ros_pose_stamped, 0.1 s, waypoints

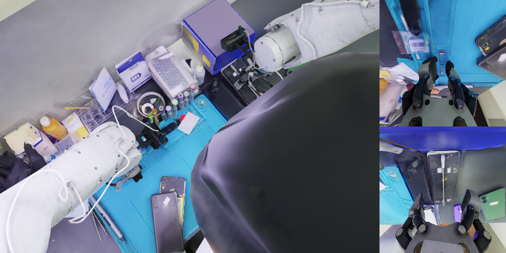R 377 -342 60, 20 -1 -98, -5 -100 0, 96. L 377 95 27, 0 1 -100, -100 -1 0, 18. Camera 159 64 906, 24 -19 -95, -63 -78 0
right_pose: {position: {x: 0.3774, y: -0.3417, z: 0.0597}, orientation: {x: 0.995, y: -0.022, z: 0.102, w: 0.003}}
right_gripper: {position: 0.0957}
left_pose: {position: {x: 0.3773, y: 0.0949, z: 0.0270}, orientation: {x: -0.712, y: 0.702, z: 0.002, w: 0.002}}
left_gripper: {position: 0.0175}

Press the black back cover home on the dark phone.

right_pose: {position: {x: 0.3775, y: -0.3419, z: 0.0598}, orientation: {x: 0.994, y: -0.025, z: 0.103, w: 0.003}}
left_pose: {position: {x: 0.3621, y: 0.0931, z: 0.0399}, orientation: {x: -0.732, y: 0.681, z: -0.001, w: -0.001}}
left_gripper: {position: 0.0591}
